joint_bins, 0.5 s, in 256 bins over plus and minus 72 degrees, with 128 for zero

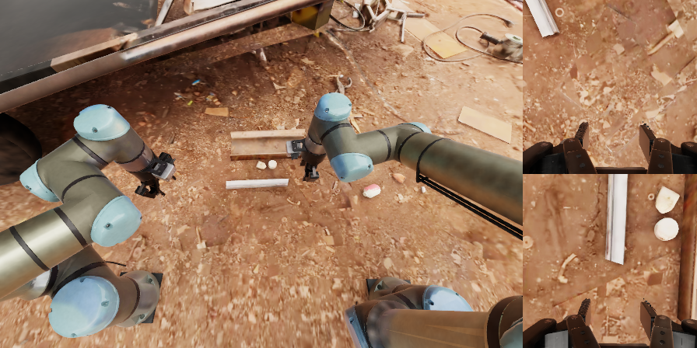R joints 105 -84 119 -126 -88 101, 407 -140 97, -1 4 -100, 100 9 -1, 56. L joints 53 -111 135 -115 -90 -108, 324 319 143, 0 0 -100, -94 33 0, 56. Camera 70 4 759, 44 1 -90, 2 -100 0

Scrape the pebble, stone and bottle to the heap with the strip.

141 146 125 113 128 141 160 128 128 128 128 128 128 164
